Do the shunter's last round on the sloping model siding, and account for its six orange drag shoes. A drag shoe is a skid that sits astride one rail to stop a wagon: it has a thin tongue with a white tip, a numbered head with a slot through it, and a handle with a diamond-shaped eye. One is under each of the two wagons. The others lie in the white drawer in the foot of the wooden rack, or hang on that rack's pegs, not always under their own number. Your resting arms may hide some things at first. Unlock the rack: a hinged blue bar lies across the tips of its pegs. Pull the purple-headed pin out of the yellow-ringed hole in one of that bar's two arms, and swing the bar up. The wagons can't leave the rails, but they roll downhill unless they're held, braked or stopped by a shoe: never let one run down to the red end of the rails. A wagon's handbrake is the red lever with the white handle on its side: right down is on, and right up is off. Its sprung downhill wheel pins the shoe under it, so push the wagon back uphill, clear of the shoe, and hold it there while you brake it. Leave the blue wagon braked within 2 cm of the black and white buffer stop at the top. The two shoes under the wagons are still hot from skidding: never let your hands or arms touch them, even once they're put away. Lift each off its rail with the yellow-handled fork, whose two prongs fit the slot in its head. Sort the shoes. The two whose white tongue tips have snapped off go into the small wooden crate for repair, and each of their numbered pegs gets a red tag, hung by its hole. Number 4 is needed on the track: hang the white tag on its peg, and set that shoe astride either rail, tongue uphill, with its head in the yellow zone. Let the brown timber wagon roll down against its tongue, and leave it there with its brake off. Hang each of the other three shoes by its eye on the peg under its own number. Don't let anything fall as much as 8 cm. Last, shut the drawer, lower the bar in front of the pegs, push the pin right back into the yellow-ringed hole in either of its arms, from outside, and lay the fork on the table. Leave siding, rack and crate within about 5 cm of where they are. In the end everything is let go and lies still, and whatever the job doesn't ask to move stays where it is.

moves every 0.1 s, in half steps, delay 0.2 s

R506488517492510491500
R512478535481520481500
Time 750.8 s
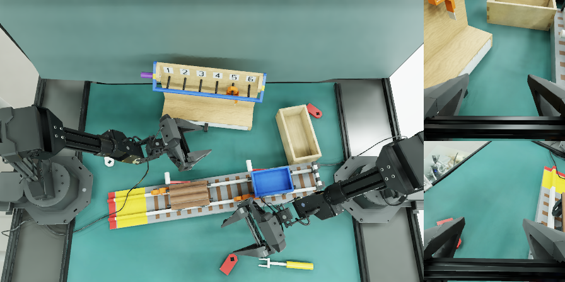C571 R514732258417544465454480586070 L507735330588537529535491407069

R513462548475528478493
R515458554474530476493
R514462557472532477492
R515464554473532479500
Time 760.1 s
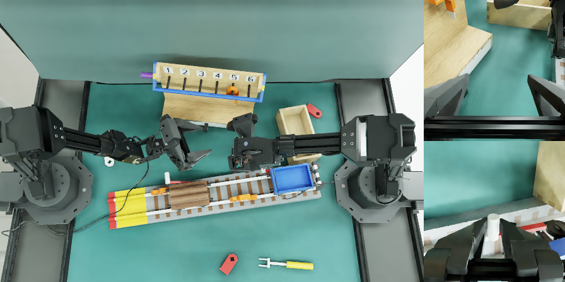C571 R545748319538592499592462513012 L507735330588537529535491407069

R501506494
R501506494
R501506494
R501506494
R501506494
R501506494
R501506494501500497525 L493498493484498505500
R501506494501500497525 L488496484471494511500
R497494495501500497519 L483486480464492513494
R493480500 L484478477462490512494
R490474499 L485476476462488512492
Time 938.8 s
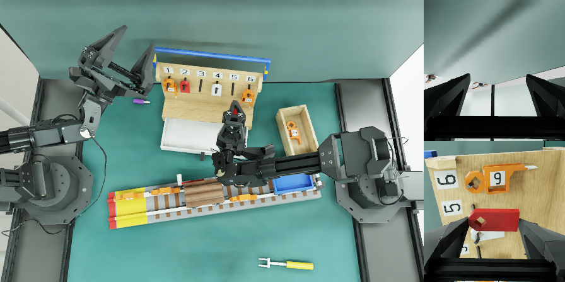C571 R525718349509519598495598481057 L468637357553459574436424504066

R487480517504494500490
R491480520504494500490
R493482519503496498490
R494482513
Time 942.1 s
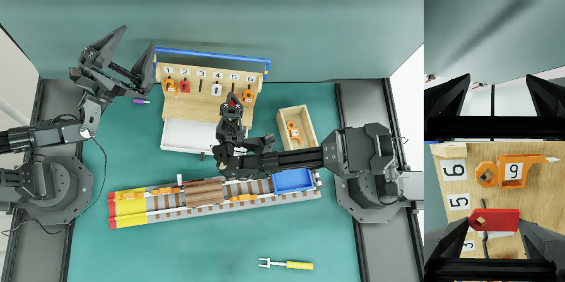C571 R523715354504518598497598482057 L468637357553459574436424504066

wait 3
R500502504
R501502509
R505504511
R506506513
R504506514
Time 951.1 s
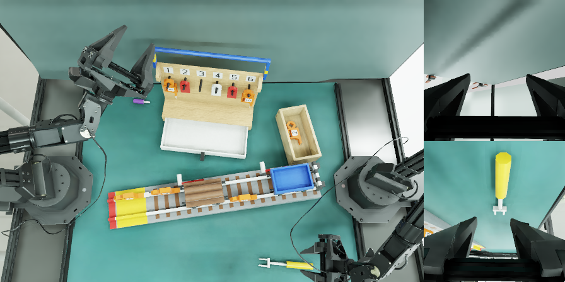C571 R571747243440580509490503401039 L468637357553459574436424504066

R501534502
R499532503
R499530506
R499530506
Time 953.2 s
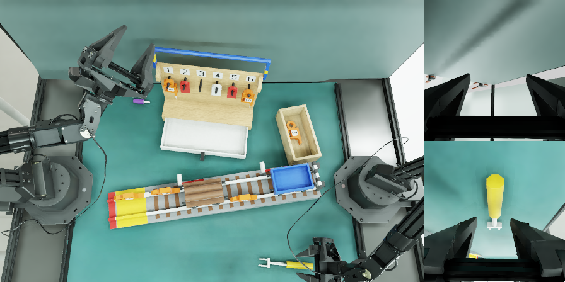C571 R569755242441581508490503401039 L468637357553459574436424504066

R490512499
R492510498
R489510497
R489510497
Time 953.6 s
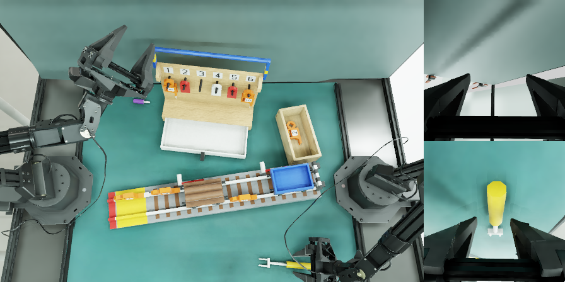C571 R567758243442581509490503401039 L468637357553459574436424504066

R486510497
R488508496
R491504496
R493498493
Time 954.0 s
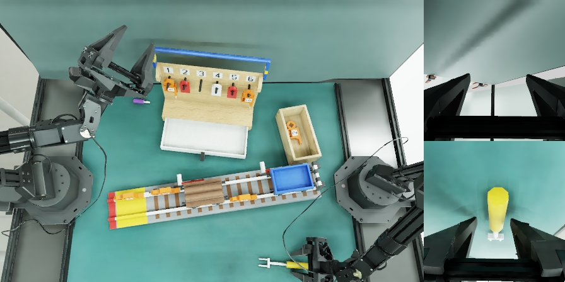C571 R566761243442581509490504401039 L468637357553459574436424504066

R494498494
R496498493
R496496493
R497498495
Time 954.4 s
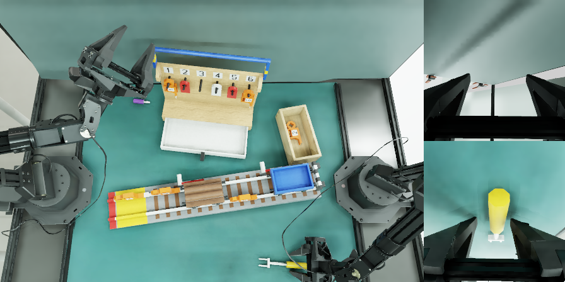C571 R566761243442581509490504401039 L468637357553459574436424504066

R497498495
R497498495
R498496497
hold
hold
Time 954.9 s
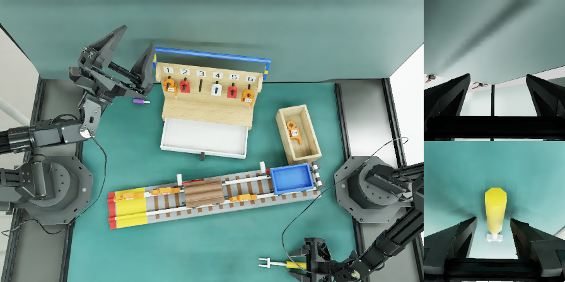C571 R566761243442581508490503401039 L468637357553459574436424504066

hold
R500498500500500500461
R500498500500500500461
R499498498499500503476
R497498499499500503485
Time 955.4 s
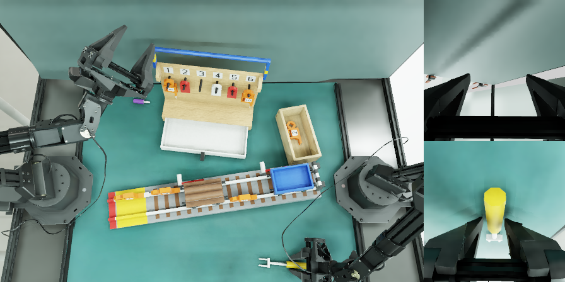C571 R566761243442581508490503401016 L468637357553459574436424504066

R500500500500500500485
R501500502500500500485
R500480500
R500462500
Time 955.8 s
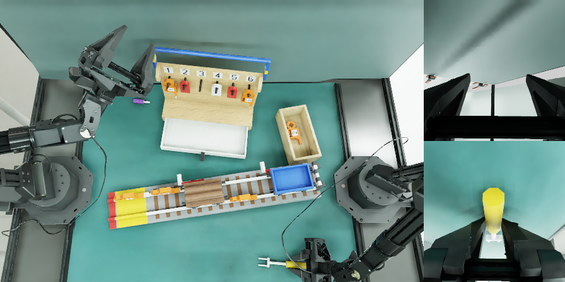C571 R565761243441580508489502401016 L468637357553459574436424504066

R496450500500504500490
R494450501498508501490
R484462508498522501490
R474472511498534501490
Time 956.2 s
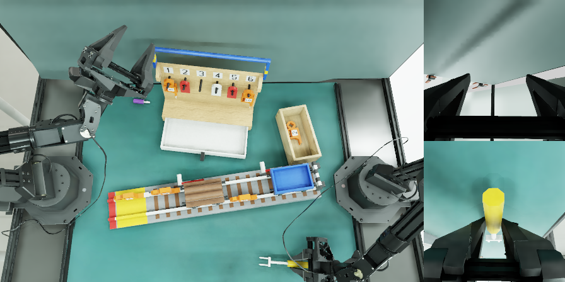C571 R565753243442580511487503401016 L468637357553459574436424504066

R466480517500540500490
R464486518501542497490
R463490520501544497490
R465492519502546499490
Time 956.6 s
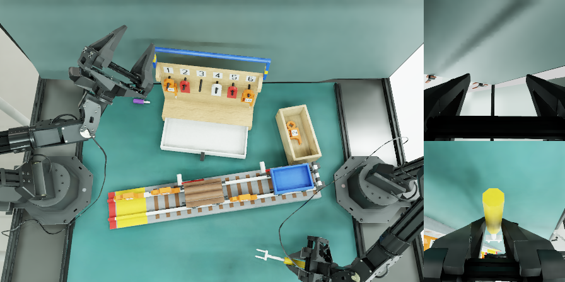C571 R559749245446581524465504407016 L468637357553459574436424504066

R465492519502546499490
R464490518502546499490
R464490518502546499490
R464488518500546500490
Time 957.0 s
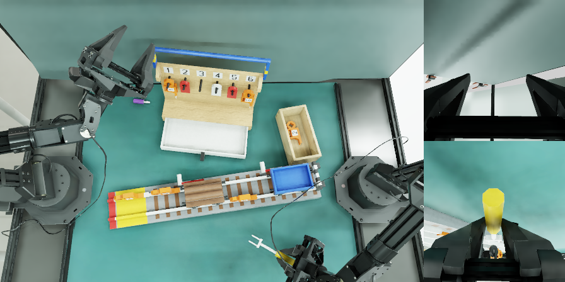C571 R554748248454580537443505418016 L468637357553459574436424504066

R465488519500544500490
R464488518500544500490
R466488517502544499490
R466488517501544497490
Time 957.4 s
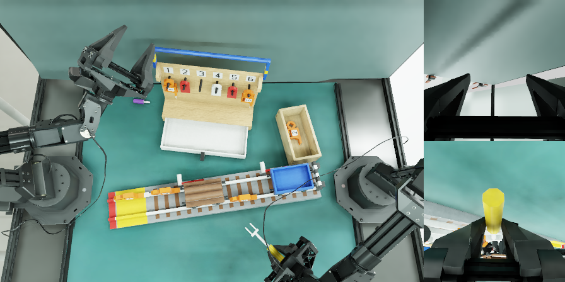C571 R547746251466580549423505436016 L468637357553459574436424504066

R464488518499546498490
R464486518500546500490
R464486518500546500490
R463484516500544500490
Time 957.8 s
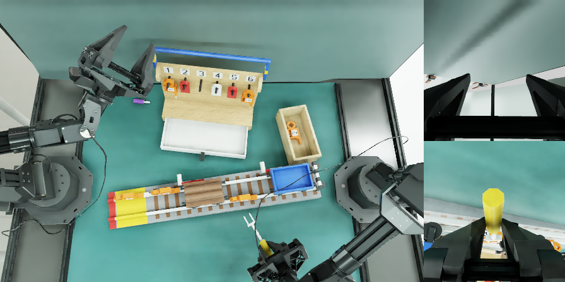C571 R540744255483580557407507463016 L468637357553459574436424504066

R475490509500528500490
R480498510500524500490
R482504509501524502490
R484502505499518503490
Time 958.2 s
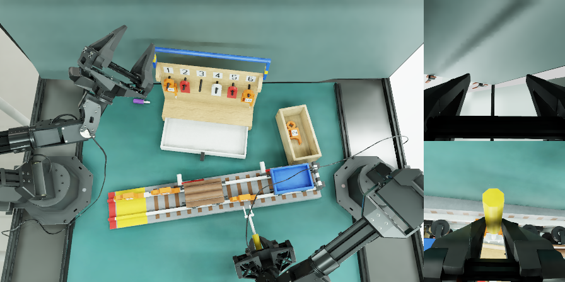C571 R536743257494580560402508480016 L468637357553459574436424504066

R489506505498510501490
R494510501
R497512499
R496514500
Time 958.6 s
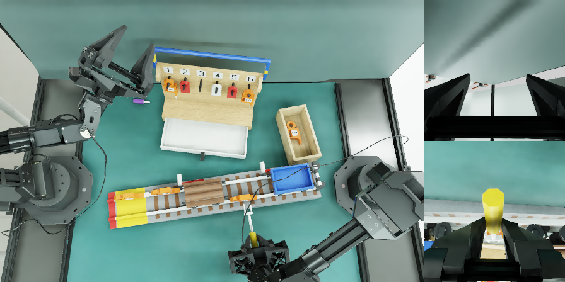C571 R534745258499580561401508487016 L468637357553459574436424504066

R498516504
R500516504
R500510504
R500506504
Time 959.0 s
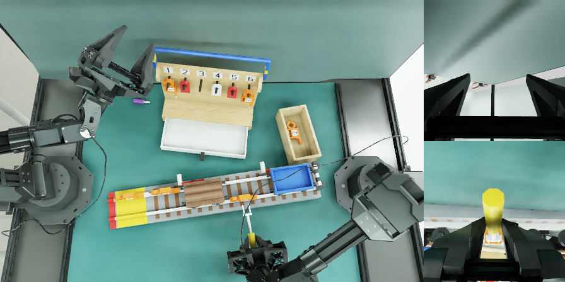C571 R534747258498580560401508487016 L468637357553459574436424504066

R502502503
hold
R502502503
hold
hold
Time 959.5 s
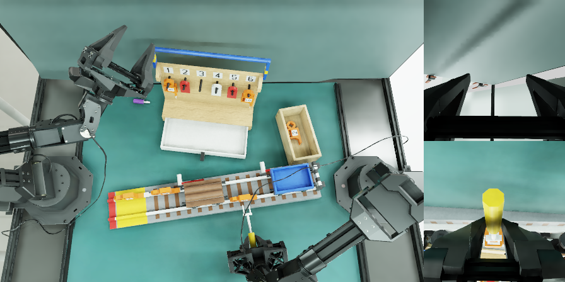C571 R534748258498580560401508487016 L468637357553459574436424504066

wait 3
R497498507
R496500512
R495500515499500503490
R495496508
R497494502
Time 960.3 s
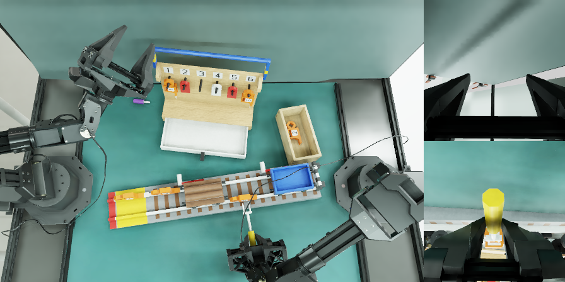C571 R533749260499580560401508488016 L468637357553459574436424504066

R499492498
R499492498
R498490497
R498490497
R499492498
R499496498
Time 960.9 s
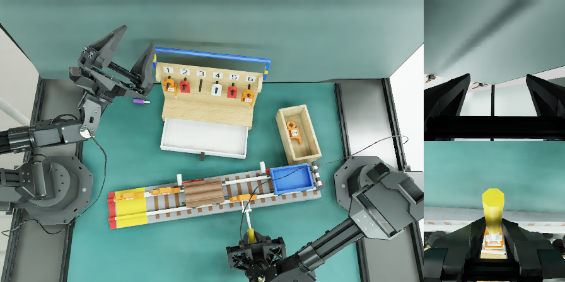C571 R533749261498580560401507488016 L468637357553459574436424504066

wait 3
R498498504
R498500508
R498502513
R498502520
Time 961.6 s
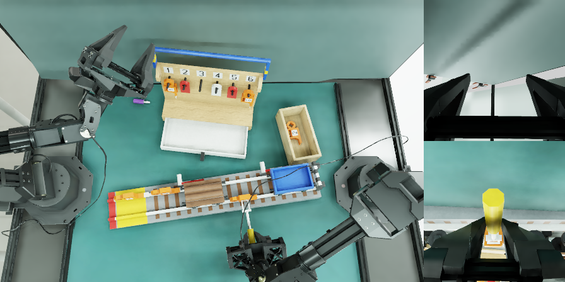C571 R533748260497580560401506487016 L468637357553459574436424504066

R498502515
R499500510
R500502504
hold
